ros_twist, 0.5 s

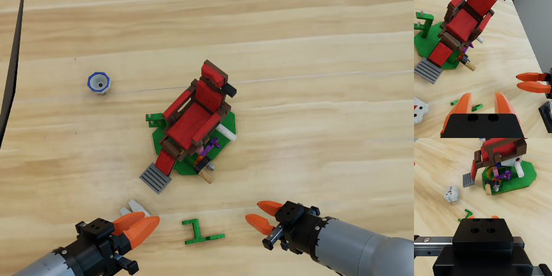R 194 -84 144, 41 59 -69, 61 -74 -28, 25. L 192 90 200, 48 -66 -57, -32 -74 58, 26. Camera 138 1 756, 30 -2 -95, -8 -100 0

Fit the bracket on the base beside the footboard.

right_twist: {linear: {x: -0.016, y: 0.024, z: -0.040}, angular: {x: -0.29, y: -0.14, z: 0.42}}
right_gripper: {position: 0.024}
left_twist: {linear: {x: 0.000, y: 0.000, z: 0.001}, angular: {x: 0.00, y: 0.00, z: 0.00}}
left_gripper: {position: 0.025}
